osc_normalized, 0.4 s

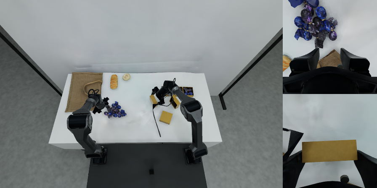R 403 -81 105, -1 36 -93, 92 36 12, 85. L 326 319 115, 13 3 -99, -77 64 -8, 47. Camera -116 29 1141, 48 0 -88, 0 -100 0

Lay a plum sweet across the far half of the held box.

[-0.029, 0.068, 0.053, -0.122, -0.329, 0.295, -0.66, 0.000, 0.000, 0.000, 0.000, 0.000, 0.000, 0.03]
